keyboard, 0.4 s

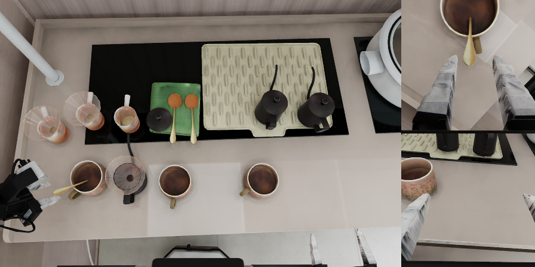R 321 717 -25, -7 17 98, 100 -4 7, 101. L -345 713 77, 37 88 32, 65 0 -76, 37. Camera 853, 1 95 30, 100 -1 0

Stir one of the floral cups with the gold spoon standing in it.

L> z2
